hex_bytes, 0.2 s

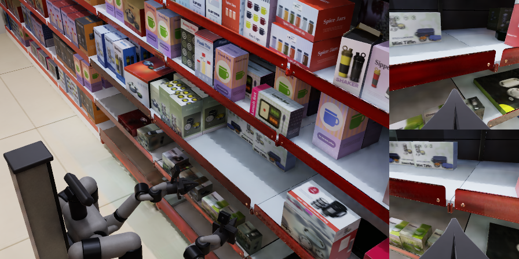R 165 1340 1307, 59 1 81, 81 0 -59, 0. L 6 1342 1528, 98 1 21, 21 0 -98, 0. Base. Camera 1072, 0 56 83, 100 0 0

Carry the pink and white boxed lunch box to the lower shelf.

8B78007FF800800800FFF8B68007FF800800800FFF800800800
